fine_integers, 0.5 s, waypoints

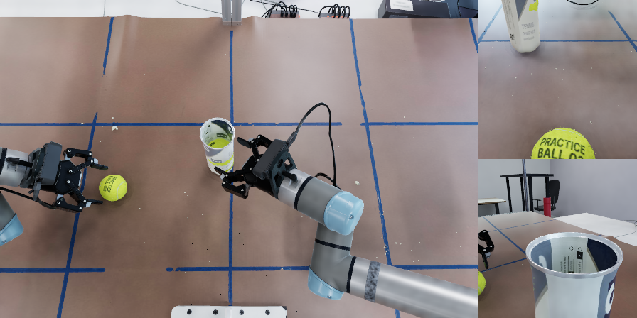R 456 -1 125, 55 75 -37, 81 -59 0, 88. L 404 309 51, -1 -71 -71, -100 1 0, 87. Camera 186 -20 807, 35 -1 -94, -2 -100 1
45623,-112,12506,-20083,-10201,-13595,8760,40379,30936,5127,17476,-17675,7199,8715

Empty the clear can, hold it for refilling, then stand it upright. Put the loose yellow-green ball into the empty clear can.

47461,2225,11513,-20041,-10178,-13600,8760,40279,28932,3234,17438,-17698,7212,8716
